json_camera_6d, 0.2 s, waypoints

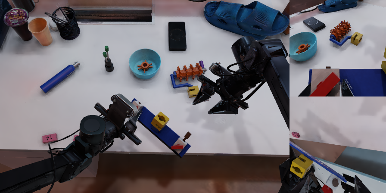R 166 28 734, -55 48 68, 82 47 33, 53. L -31 39 777, 61 -49 62, 75 62 -24, 27. Camera 843, -3 -46 -89
{"right": {"position": [0.166, 0.028, 0.734], "rotation": [0.160, -0.740, 0.653, 0.822, 0.466, 0.327], "gripper": 0.053}, "left": {"position": [-0.031, 0.039, 0.777], "rotation": [0.263, -0.611, -0.746, 0.748, 0.618, -0.243], "gripper": 0.027}}

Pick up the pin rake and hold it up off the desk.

{"right": {"position": [0.153, 0.025, 0.717], "rotation": [0.196, -0.639, 0.744, 0.703, 0.621, 0.347], "gripper": 0.054}, "left": {"position": [-0.017, 0.015, 0.749], "rotation": [0.208, -0.456, -0.865, 0.652, 0.724, -0.225], "gripper": 0.017}}
